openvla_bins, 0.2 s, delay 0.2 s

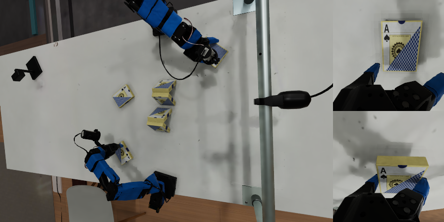R 139 -187 577, 64 23 74, 57 -78 -25, 66. L -211 163 741, 42 -2 91, -76 54 36, 84. Camera 645, -36 7 -93

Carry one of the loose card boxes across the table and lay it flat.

106 155 123 137 127 157 58 128 128 128 128 128 128 191
